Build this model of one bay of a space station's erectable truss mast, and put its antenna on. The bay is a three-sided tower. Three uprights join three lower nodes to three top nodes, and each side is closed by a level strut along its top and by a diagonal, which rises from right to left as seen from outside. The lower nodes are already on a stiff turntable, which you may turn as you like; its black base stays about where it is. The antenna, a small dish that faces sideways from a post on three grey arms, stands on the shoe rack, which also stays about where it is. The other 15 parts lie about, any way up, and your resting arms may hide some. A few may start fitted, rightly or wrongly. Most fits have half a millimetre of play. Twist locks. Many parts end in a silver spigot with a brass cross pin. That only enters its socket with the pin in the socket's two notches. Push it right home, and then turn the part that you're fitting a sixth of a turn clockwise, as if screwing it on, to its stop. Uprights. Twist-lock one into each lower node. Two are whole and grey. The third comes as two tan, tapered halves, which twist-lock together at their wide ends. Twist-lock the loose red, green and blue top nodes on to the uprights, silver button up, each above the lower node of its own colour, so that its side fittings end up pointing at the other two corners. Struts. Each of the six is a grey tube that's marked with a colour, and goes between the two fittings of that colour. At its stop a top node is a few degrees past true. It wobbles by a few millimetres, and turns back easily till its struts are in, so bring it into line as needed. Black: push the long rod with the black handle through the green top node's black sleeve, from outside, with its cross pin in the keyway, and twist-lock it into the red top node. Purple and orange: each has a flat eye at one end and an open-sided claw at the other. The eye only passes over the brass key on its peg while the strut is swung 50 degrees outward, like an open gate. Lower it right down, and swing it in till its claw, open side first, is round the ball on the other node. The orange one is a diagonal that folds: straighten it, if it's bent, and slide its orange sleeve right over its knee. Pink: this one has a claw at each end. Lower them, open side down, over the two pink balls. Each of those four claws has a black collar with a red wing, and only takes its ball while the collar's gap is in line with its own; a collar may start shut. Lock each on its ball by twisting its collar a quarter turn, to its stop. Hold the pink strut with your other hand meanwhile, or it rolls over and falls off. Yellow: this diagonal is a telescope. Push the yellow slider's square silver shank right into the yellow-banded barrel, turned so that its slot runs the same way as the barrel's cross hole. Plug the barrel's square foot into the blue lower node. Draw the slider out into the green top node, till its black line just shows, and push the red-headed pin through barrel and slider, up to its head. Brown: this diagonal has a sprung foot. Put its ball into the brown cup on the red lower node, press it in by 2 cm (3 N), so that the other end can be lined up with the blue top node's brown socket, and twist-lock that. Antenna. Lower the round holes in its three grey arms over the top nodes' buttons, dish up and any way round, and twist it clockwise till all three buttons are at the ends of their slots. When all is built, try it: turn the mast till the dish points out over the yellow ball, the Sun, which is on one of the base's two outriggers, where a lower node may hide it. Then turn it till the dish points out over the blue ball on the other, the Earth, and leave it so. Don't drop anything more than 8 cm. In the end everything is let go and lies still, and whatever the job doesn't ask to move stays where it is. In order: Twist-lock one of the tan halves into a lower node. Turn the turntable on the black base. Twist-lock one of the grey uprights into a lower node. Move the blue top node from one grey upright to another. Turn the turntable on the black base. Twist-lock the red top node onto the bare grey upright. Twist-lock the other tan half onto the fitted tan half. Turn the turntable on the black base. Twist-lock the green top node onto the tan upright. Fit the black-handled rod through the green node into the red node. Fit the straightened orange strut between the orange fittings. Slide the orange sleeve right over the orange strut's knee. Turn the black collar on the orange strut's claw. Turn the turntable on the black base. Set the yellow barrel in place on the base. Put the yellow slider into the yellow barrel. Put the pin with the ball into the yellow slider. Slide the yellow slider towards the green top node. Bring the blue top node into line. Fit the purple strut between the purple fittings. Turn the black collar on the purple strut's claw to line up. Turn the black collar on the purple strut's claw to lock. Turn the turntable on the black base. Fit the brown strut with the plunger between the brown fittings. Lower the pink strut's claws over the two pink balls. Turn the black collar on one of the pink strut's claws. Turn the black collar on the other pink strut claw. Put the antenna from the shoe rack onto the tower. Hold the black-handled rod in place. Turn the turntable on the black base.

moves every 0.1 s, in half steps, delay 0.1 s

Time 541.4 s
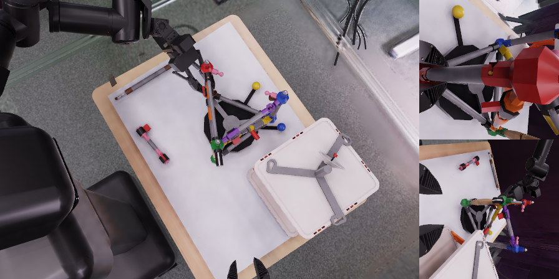C575 R521710235489545589599499513040e469640136 L501756356562557446432503426020e386686373

L471500457497470501500
L473500453496472503500
L474500449495472502500
L477500446496472500500
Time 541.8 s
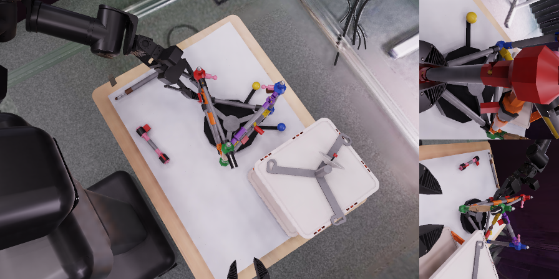C575 R521710235489545589599499513040e469640136 L497756351574557463453503412020e375682373

L478500442496472500500
L481500439495472502500
L485500437493474501500
L487500438494472499500
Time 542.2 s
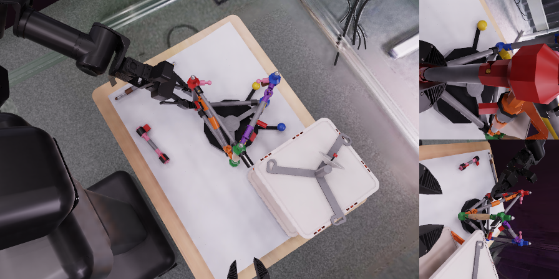C575 R521710235489545589599499513040e469640136 L494756345581557482476503403020e370681373

L490500440494472499500
L493500434493474501500
L497500439494472499500
L501498436494472499500
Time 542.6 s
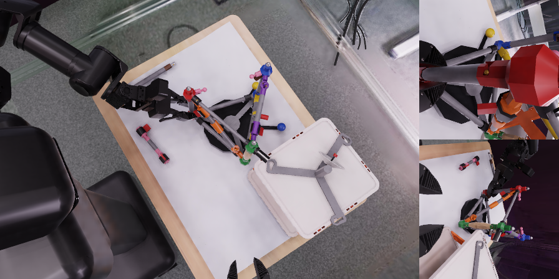C575 R521710235489545589599499513040e469640136 L492756338583556502501503400019e370686370

L504498436493472501500
L507498438493472501500
L510498441494470499500
L510500449495476497500
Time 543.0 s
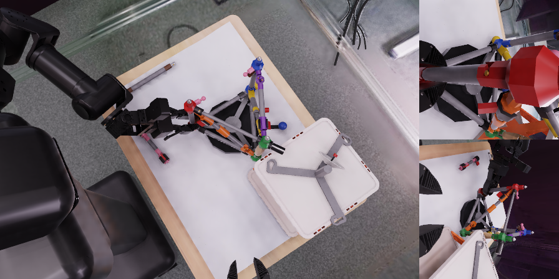C575 R521710235489545589599499513040e469640136 L492756330580556522525503403019e376697364

L510500457495482497500
L510500469496482500500
L513500473496484500500
L511500476497486498500
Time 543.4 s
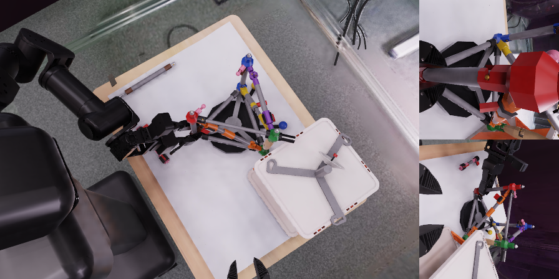C575 R521710235489545589599499513040e469640136 L494756323576556533540501408019e381707357

L511500481498488499500
L507502488498494499500
L505500491
L504502497500500500521
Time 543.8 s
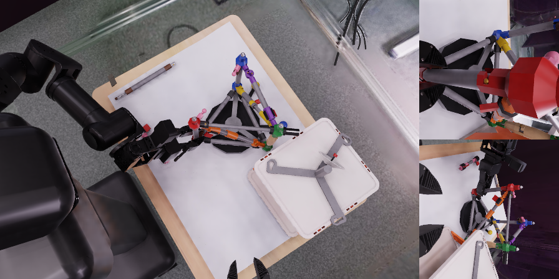C575 R521710235489545589599499513040e469640136 L495756321573556538546500411019e385711352

L504502497500500500521
L503500499500500500516
L502500501500500500506
hold
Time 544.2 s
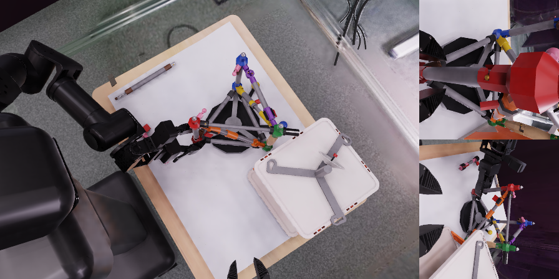C575 R521710235489545589599499513040e469640136 L495756320573556538546500411039e385711352

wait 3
L481486489
L462472481
L453466474
L453466474e464500494
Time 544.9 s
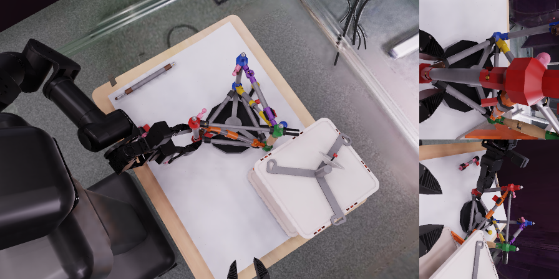C575 R521710235489545589599499513040e469640136 L491752318573556539547500412039e383711352

L471480482e473504492
L490496494
hold
hold
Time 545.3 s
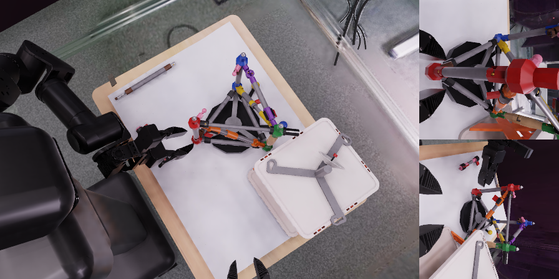C575 R521710235489545589599499513040e469640136 L486749315574556538546499411039e379710352

hold
L481506526494498510500
L462512548487498520500
L463508557489498519500
L466506557490498517500
L462508556488496521500
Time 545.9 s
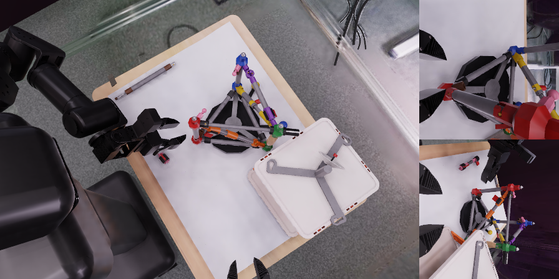C575 R521710235489545589599499513040e469640136 L479752324565569534547498412039e375703359

L465506554489496519500
L467504555489498519500
L462508559488498521500
L468504558490496517500
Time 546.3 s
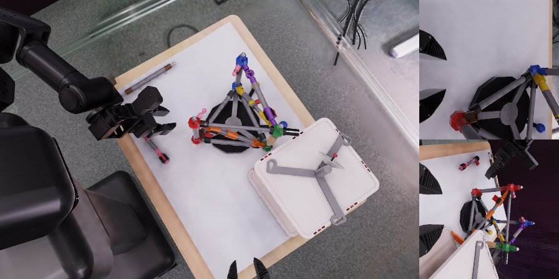C575 R521710235489545589599499513040e469640136 L470755334552581527549498413039e370693366

L466508557489496519500
L462510559487498523500
L467506559491496520500
L467506559492496518505
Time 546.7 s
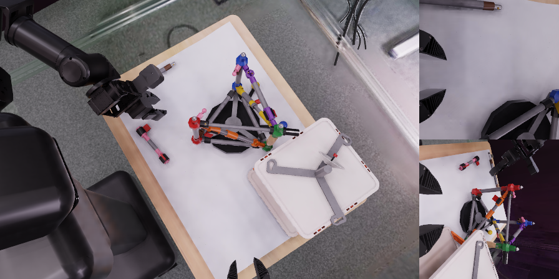C575 R521710235489545589599499513040e469640136 L462758344537591520551497414039e367681371

L462512559488498521505
L466510561491496520500
L467508559491496520500
L464510556488496521500
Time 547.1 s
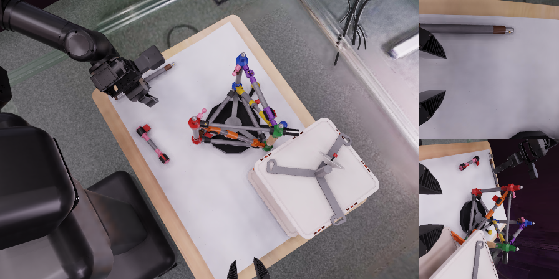C575 R521710235489545589599499513040e469640136 L454760355523597512553498415044e366675374

L468508558490496517500
L482504536494496510500
L485502531495496509500
L484504525494500510500
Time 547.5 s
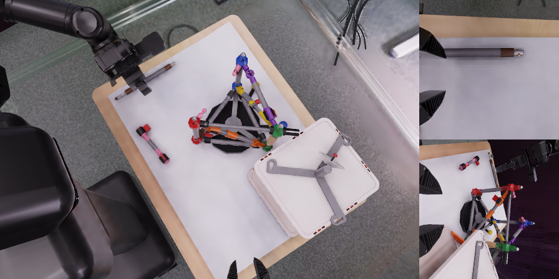C575 R521710235489545589599499513040e469640136 L448762363511599506555499416044e366673374

L484504528495498509500
L489504519496498507500
L489504515496498507500
L493504512497500505500
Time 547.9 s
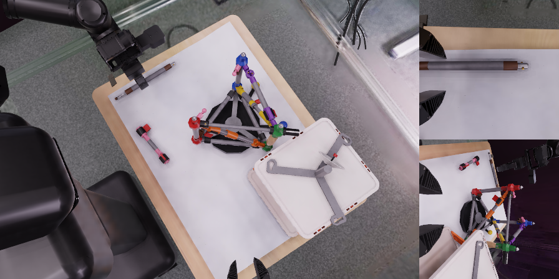C575 R521710235489545589599499513040e469640136 L445763368505600502556499417044e368673375

L493504512498500503500
L492502510497500505500
L493502508497498505500
L495502509498498503500
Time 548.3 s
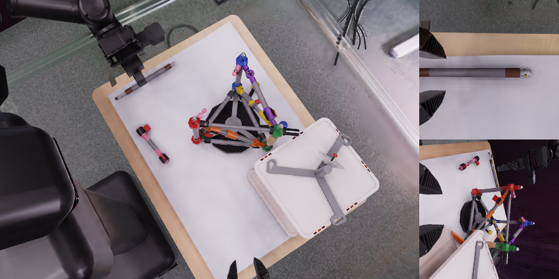C575 R521710235489545589599499513040e469640136 L443763370501600501556500417044e369674375

L494502506
hold
hold
hold
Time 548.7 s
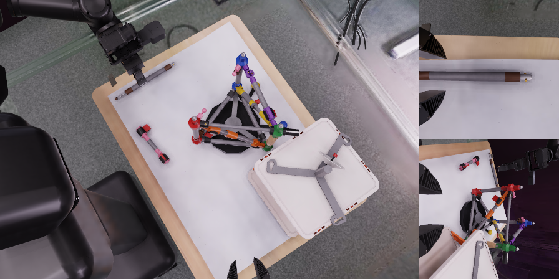C575 R521710235489545589599499513040e469640136 L442764371500600500556500417044e370674375

hold
L502524497
L503546495
L499552490
L498544492497500501500
L498536495
